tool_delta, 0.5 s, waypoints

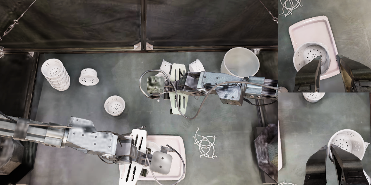R 70 826 356, -41 88 25, 4 -25 97, 3. L 15 814 123, 41 91 -7, -23 3 -97, 28. Camera 955, -1 92 40, 100 1 0

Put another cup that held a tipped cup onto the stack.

R495458450495501494497 L479495452501501499501
